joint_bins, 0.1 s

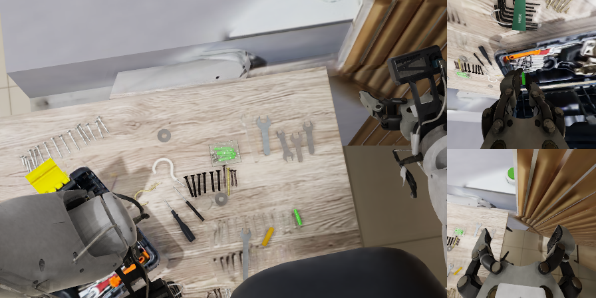R joints -88 -78 93 -125 -77 -3 63, 463 -256 177, 81 10 -57, 14 -99 3, 121. L joints -39 -60 65 -122 83 -34 -5, 285 213 96, 0 0 -100, -35 94 0, 4. Camera 170 63 1244, 21 -3 -98, -16 -99 0

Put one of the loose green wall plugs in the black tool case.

128 128 128 128 128 128 128 255 129 128 129 129 130 129 129 0
